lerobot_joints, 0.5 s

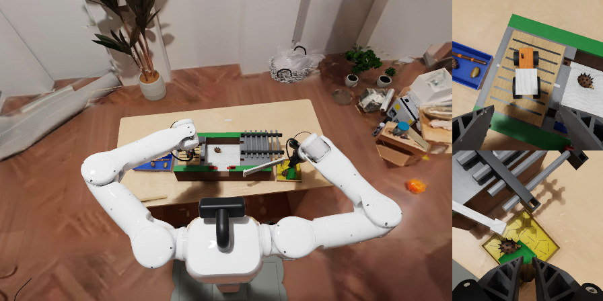R joints 5 -7 -13 -108 54 57 26, 425 -339 173, 35 10 -93, 65 -74 16, 12. L joints -21 -47 22 -105 -169 10 73, 472 153 238, 35 11 -93, 28 -96 0, 62. Camera -173 -20 1273, 52 0 -86, -4 -100 -2
{"right_j1.pos": 4.7, "right_j2.pos": -7.4, "right_j3.pos": -13.2, "right_j4.pos": -108.3, "right_j5.pos": 53.7, "right_j6.pos": 57.0, "right_j7.pos": 25.9, "right_grip.pos": 14, "left_j1.pos": -21.5, "left_j2.pos": -47.1, "left_j3.pos": 22.4, "left_j4.pos": -105.2, "left_j5.pos": -168.5, "left_j6.pos": 9.6, "left_j7.pos": 73.5, "left_grip.pos": 74}

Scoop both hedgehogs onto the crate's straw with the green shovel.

{"right_j1.pos": 7.5, "right_j2.pos": -1.3, "right_j3.pos": -13.2, "right_j4.pos": -99.9, "right_j5.pos": 46.3, "right_j6.pos": 46.5, "right_j7.pos": 44.6, "right_grip.pos": 0, "left_j1.pos": -21.5, "left_j2.pos": -47.1, "left_j3.pos": 22.4, "left_j4.pos": -105.2, "left_j5.pos": -168.5, "left_j6.pos": 9.6, "left_j7.pos": 73.5, "left_grip.pos": 74}
